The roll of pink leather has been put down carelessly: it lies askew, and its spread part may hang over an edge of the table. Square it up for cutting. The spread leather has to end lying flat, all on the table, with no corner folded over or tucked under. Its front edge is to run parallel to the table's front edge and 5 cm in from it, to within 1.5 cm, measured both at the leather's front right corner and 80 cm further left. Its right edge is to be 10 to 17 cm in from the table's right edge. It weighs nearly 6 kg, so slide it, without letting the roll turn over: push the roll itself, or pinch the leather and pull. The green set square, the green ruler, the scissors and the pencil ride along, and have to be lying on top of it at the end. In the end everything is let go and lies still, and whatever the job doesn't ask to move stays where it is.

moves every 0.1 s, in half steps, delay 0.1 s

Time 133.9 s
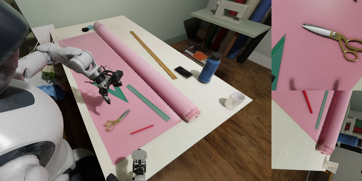C548 R502657293497539592503408539120e472565209 L473644368561576477465500406120e370610423

done
